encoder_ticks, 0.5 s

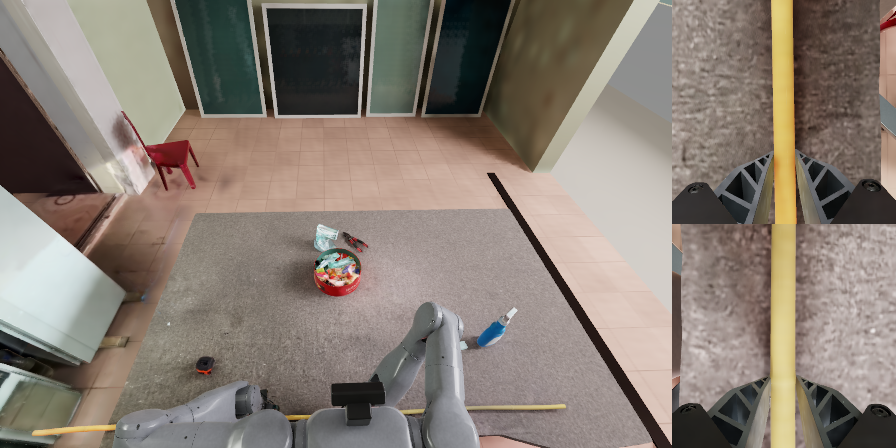R joints -1 -75 -62 -123 86 21 -28, 155 -40 17, 1 22 -98, 100 0 1, 15. L joints 9 -2 50 -121 -8 21 -27, 155 284 18, 1 -20 -98, -100 1 -1, 14. Camera -112 58 1326, 69 -3 -72, -3 -100 1
2036,1192,1347,649,3023,2282,1730,15,2148,2023,2617,676,1961,2286,1738,14

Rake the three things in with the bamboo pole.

2036,1192,1347,646,3026,2282,1730,0,2150,2022,2618,676,1959,2284,1737,0
